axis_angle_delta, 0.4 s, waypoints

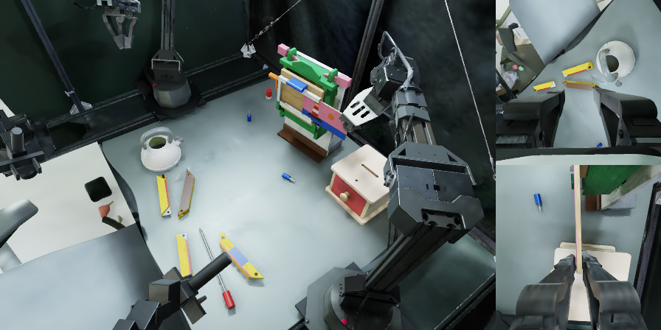R 232 -156 232, 0 29 -96, 99 12 4, 4. L -151 293 366, -34 -35 -88, 58 66 -48, 30. Camera -311 -529 794, 35 55 -76, 84 -55 -1

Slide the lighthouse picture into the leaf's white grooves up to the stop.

right position: -0.2 1.1 0.2; rotation: 0.26 -0.92 0.31 0.4; gripper: 0.0
left position: 0.0 0.0 0.0; rotation: -0.06 -0.81 -0.59 0.1; gripper: 3.0
